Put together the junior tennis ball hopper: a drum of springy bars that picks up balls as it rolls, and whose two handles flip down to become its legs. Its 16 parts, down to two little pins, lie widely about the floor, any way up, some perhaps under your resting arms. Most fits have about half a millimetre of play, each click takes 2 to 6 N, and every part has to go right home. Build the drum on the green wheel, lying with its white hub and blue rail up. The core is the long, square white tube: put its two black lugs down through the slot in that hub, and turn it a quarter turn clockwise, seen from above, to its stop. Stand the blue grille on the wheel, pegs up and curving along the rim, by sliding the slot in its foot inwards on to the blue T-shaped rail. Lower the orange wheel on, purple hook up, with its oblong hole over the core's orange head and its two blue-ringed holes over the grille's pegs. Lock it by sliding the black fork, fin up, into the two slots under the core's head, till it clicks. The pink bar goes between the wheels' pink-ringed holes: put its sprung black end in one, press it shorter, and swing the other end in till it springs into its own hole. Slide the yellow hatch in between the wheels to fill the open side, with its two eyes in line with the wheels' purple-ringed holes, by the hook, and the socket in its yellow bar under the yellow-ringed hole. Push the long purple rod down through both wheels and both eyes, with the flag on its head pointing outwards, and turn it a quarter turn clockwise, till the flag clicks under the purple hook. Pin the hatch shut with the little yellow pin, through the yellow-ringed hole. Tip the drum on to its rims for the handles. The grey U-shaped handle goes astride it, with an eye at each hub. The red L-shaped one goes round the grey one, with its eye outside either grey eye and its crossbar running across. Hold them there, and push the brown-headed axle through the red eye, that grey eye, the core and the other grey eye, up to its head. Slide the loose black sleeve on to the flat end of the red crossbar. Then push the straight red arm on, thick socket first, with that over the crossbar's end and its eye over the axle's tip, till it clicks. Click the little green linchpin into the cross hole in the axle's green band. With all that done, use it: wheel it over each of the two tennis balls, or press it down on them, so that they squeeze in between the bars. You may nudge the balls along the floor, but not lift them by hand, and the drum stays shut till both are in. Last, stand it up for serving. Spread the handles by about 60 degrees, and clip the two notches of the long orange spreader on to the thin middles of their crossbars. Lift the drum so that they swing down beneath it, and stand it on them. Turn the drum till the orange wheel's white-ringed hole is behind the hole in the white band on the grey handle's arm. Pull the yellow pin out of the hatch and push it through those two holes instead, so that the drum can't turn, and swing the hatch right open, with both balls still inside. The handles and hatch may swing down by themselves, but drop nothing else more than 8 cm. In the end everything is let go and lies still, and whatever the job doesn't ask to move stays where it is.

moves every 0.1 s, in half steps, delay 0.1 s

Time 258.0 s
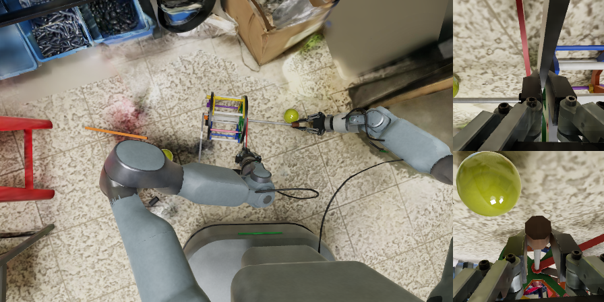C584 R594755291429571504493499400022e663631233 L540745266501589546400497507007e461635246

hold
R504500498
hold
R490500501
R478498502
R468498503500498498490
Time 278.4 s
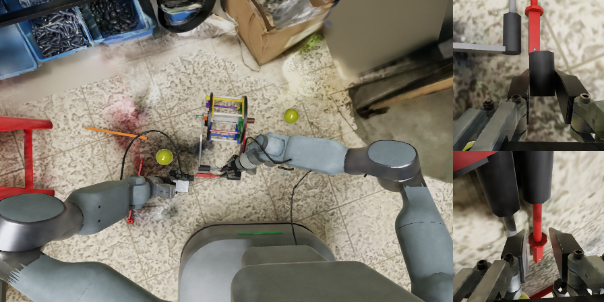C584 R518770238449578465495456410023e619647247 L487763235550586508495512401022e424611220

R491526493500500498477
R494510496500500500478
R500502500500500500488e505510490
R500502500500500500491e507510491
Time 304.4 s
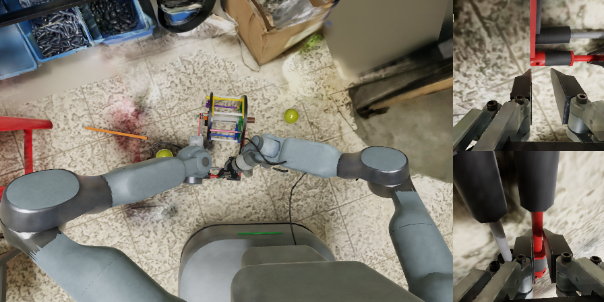C584 R515772236449577462496454411015e618652244 L495750244503599489600497495019e431614230

R504502496
R508506499
R506506498
R506504498
R504504498
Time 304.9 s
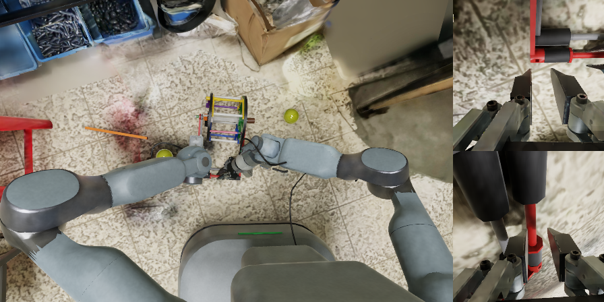C584 R515772236449577462496454412021e618653243 L495750244503599489600497495019e431614230

R504502500
hold
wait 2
R507488507
R517476511
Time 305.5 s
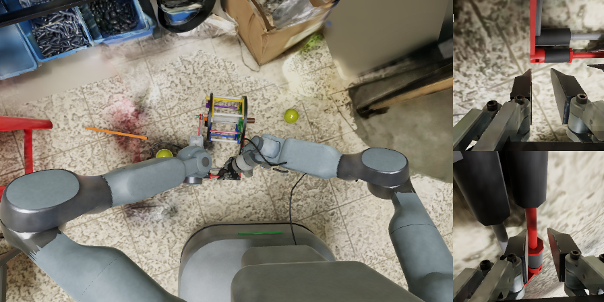C584 R516772236449577462496453412021e619652243 L495750244503599489600497495019e431614230

R519466516
R517462517
R545452520502500498529
R577444520502500494529
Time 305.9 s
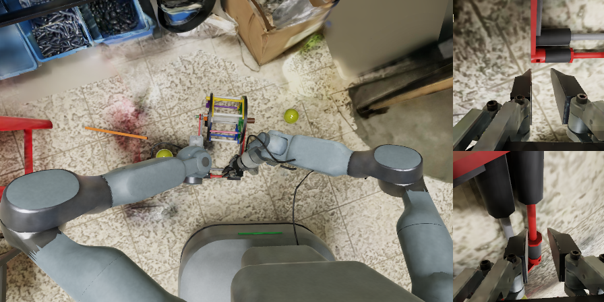C584 R522766238450578462495454412025e626648245 L495750244503599489600497495019e431614230

R599440520505500490519
R605440514507498489505
R609444511507496487500e573414512
R609450511505498486500e563410513
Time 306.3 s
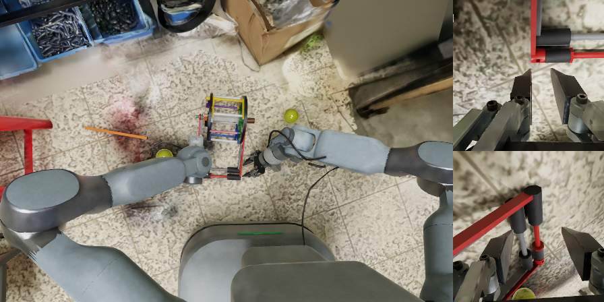C584 R547754243458584466491458410049e645633246 L495750244503599489600497495019e431614230

R613460511505498486500
R621472514507498485500
R621478512507498485500
R619478514505498486500e541424493
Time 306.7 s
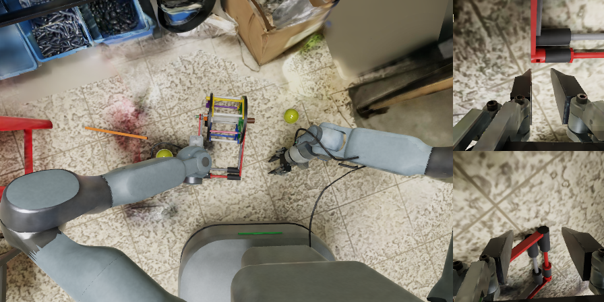C584 R569748246467589469488463408049e656619245 L495750244503599489600497495019e431614230

R623484514505498486500e533422495
R629488518507498485500
R629494516507498483500
R625494516507500485500
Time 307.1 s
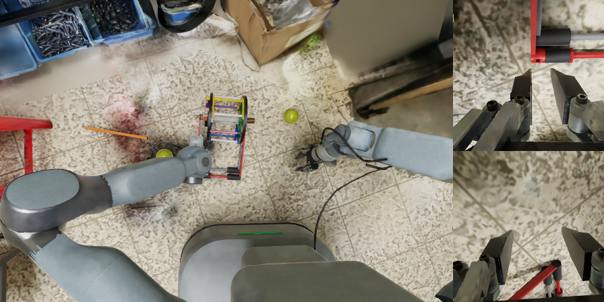C584 R599746250479594474485470406049e665605241 L495750244503599489600497495019e431614230

R625496516505500484500
R627498516505500484500e517452485
R627500520507500485500e513454489
R635500523507500483500
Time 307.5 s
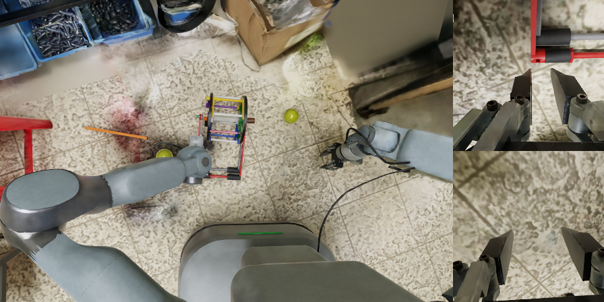C584 R621745252488597477483475405049e670598236 L495750244503599489600497495019e431614230

R633502521507500483500
R629504520507500485500
R629508518507500485500
R633510521507500483500e505488492
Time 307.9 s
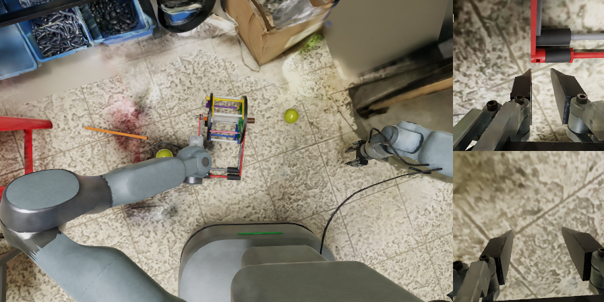C584 R648746256500598482481482403049e674594232 L495750244503599489600497495019e431614230

R631512521507500483500e500492500
R633514523507500483500
R631520521507500485500
R631524519507500485500
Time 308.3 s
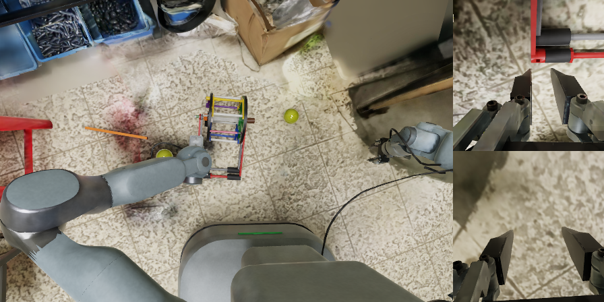C584 R675749260511599487480490403049e675594231 L495750244503599489600497495019e431614230

R633530517505500482500
R633532519507500483500e484538519
R613534515507500485500e480542520
R597534512503500486500
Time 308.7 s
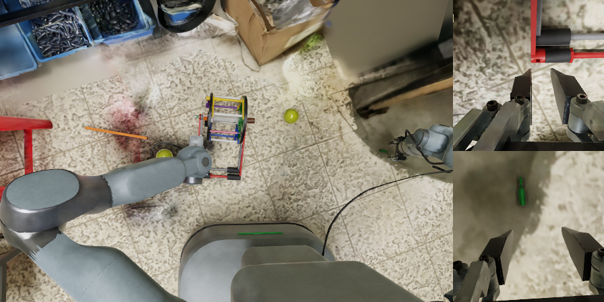C584 R700755264522597492479497402049e673600232 L495750244503599489600497495019e431614230

R556532506500498494500
R524528506
R506522504
R502520504
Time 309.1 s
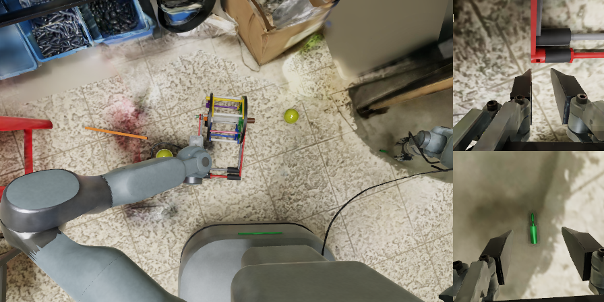C584 R711761264526596492480498402049e671607234 L495750244503599489600497495019e431614230

R502510506
R498504506
R498500506
R496502504
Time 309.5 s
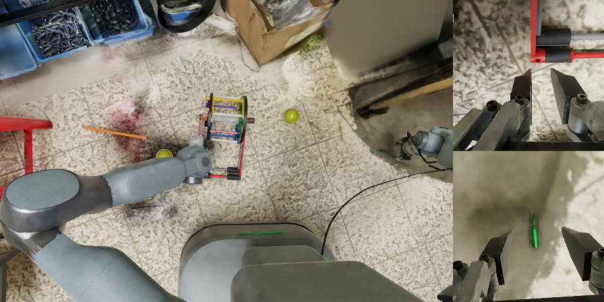C584 R711763264526596493480498402049e670610234 L495750244503599489600497495019e431614230

R496502504
R496500504
R498500502
hold
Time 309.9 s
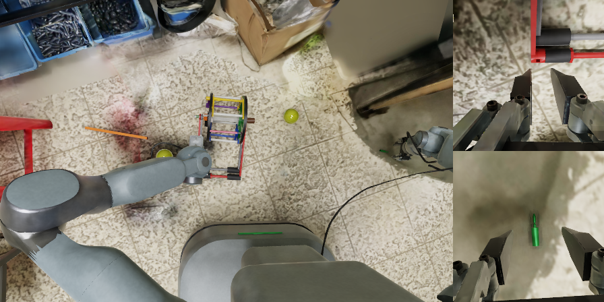C584 R711763264526596493480498402049e670611235 L495750244503599489600497495019e431614230

hold
R504520500502500500466
R506538500502500500466
R510540495500500498477
R512530499500500498494
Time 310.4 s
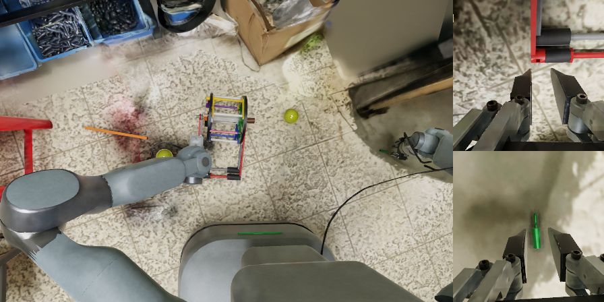C584 R711768264526596494480499402019e669614235 L495750244503599489600497495019e431614230

R510518501
R508514501
R508514499
R506514496
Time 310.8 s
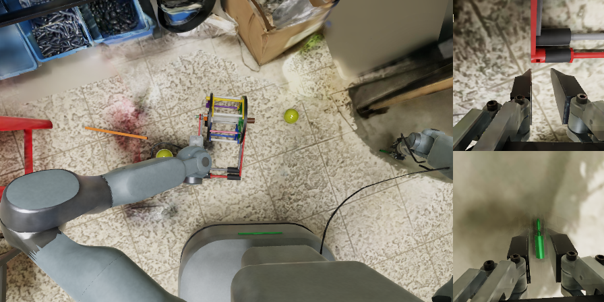C584 R712772264526596494480499402017e667620235 L495750244503599489600497495019e431614230

R506512496
R504512498
R504514498
R504508498
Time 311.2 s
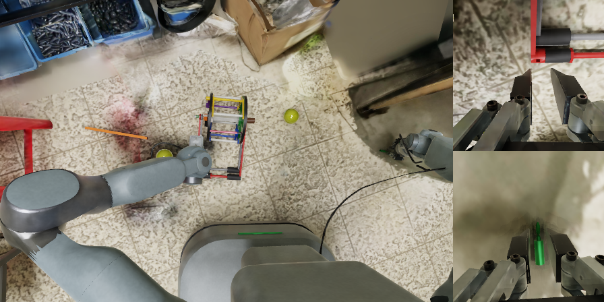C584 R713775264526596494480499402017e665623235 L495750244503599489600497495019e431614230

R504504498500500500483
R504502500500500500483
R502502498498500500492
hold
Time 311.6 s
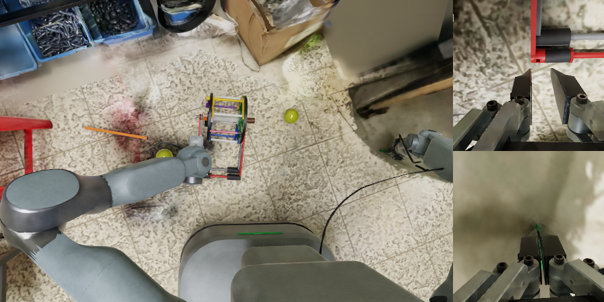C584 R714776264526596494480499402003e665624234 L495750244503599489600497495019e431614230

hold
hold
hold
R500490498 L542494503492476495512
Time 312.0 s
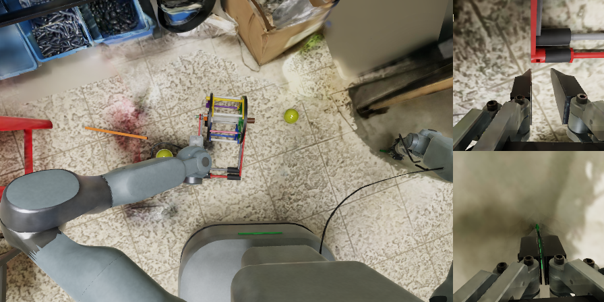C584 R714776264526596493480499402003e665624235 L495750244503599489600497495019e432614230

R500476498 L586488505485452491512
R502466500 L607486517485448487508
R504464500 L603488514485448489500e516554495
R501456490501498516498 L601490514485446491500e513568483
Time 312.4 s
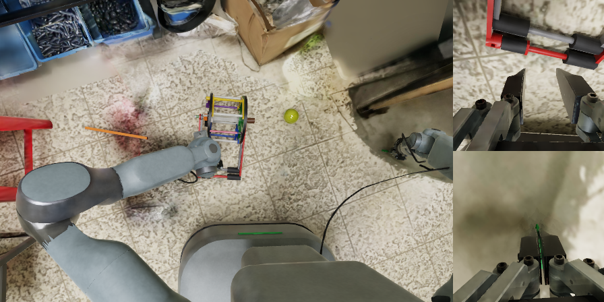C584 R713771264526596493480499402003e667619234 L512748244514597480595492529030e435619232

R503446482499496532498 L609488511483446487500
R494454475499498538498 L605488513483446487500
R469470481501498542498 L603488512483446489500e523630418
R427482484502500544498 L610488505481444486500
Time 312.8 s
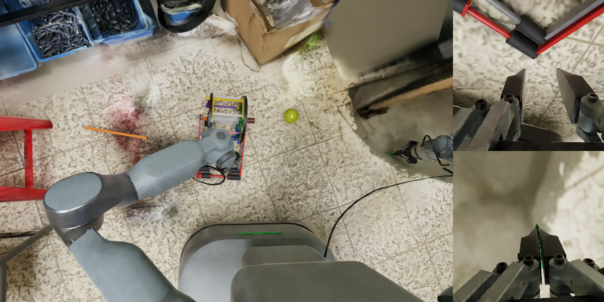C584 R709763260501600493484493402003e674613229 L533745246530593477576491564030e439636225

R408490476503502542498 L614486507483442485500
R384496477503502540498 L608486507483444487500e554596428
R378498476503502536498 L606486505481444486500e564590429
R371498478503502534498 L592494503485454489500
